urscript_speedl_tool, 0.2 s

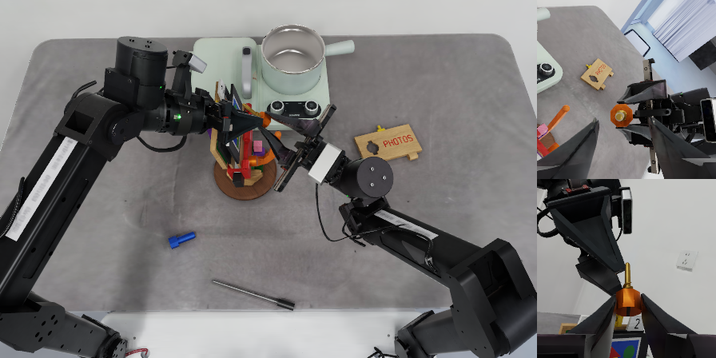R -1 549 356, -83 -34 44, 54 -33 77, 22. L -31 530 351, 85 47 25, 51 -59 -63, 43. Camera 873, 0 91 42, 100 0 0

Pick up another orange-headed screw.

speedl(in_tool([0.000, 0.000, 0.000, 0.00, 0.00, 0.00]), a=5) # right
rq_move(255) # right
speedl(in_tool([-0.002, -0.002, 0.036, 0.00, 0.00, 0.00]), a=5) # left
rq_move(132) # left
